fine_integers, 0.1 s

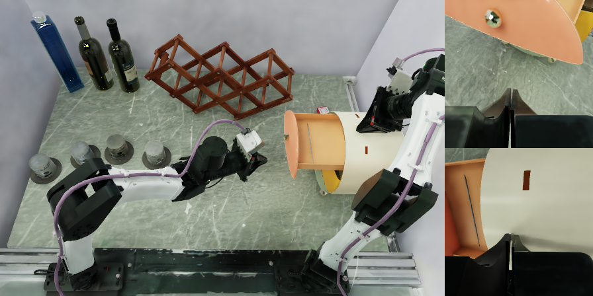R 338 -418 272, 48 25 -84, -9 -94 -33, 0. L 282 -167 181, 42 -89 -15, -90 -43 6, 0. Camera -150 -23 944, 52 -3 -85, 0 -100 4
33752,-41780,27160,-27454,2489,-6771,0,28244,-16686,18067,16737,-9934,13938,0

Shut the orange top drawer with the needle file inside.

33460,-40440,26130,-27022,1810,-6785,0,29465,-20468,20508,15335,-9909,14923,0
